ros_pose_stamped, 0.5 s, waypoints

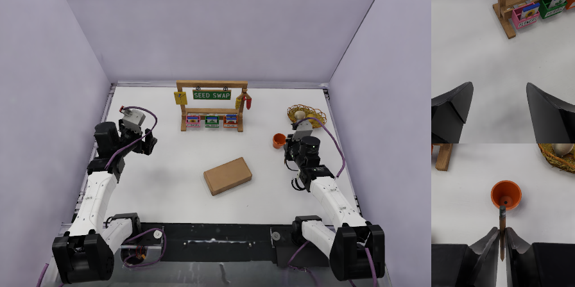R 323 -277 137, 86 7 -50, 8 -100 0, 6. L 320 268 200, 82 -37 -43, -41 -91 0, 71. Camera -149 10 974, 50 0 -87, 1 -100 1
right_pose: {position: {x: 0.3232, y: -0.2773, z: 0.1367}, orientation: {x: -0.866, y: -0.035, z: -0.499, w: 0.020}}
right_gripper: {position: 0.0063}
left_pose: {position: {x: 0.3202, y: 0.2683, z: 0.1997}, orientation: {x: 0.826, y: -0.176, z: 0.523, w: 0.112}}
left_gripper: {position: 0.0712}

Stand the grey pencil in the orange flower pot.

right_pose: {position: {x: 0.3324, y: -0.2808, z: 0.1563}, orientation: {x: -0.844, y: -0.031, z: -0.536, w: 0.020}}
right_gripper: {position: 0.0000}
left_pose: {position: {x: 0.3201, y: 0.2681, z: 0.1995}, orientation: {x: 0.826, y: -0.174, z: 0.524, w: 0.111}}
left_gripper: {position: 0.0723}
